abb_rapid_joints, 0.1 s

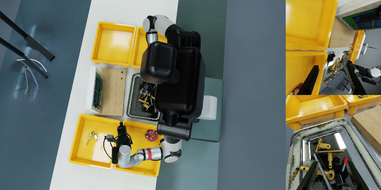R joints -58 -53 97 -118 6 28 -35, 149 -7 54, 12 66 -74, 94 -30 -12, 63. L joints -11 23 29 -111 71 97 76, 269 247 144, 23 -67 -71, 24 -67 70, 63. Camera 127 276 1457, 3 -20 -98, -99 -14 0
T_ROB_R: MoveAbsJ [-58.2,-52.7,97.0,-117.6,6.3,28.0,-34.7], vmax, fine, tool0;
T_ROB_R: g_MoveTo 63.2;
T_ROB_L: MoveAbsJ [-10.6,23.0,28.7,-110.6,71.2,96.5,76.0], vmax, fine, tool0;
T_ROB_L: g_MoveTo 62.6;

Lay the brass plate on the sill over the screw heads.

T_ROB_R: MoveAbsJ [-56.7,-53.8,97.6,-117.0,10.1,25.5,-36.1], vmax, fine, tool0;
T_ROB_L: g_MoveTo 62.5;
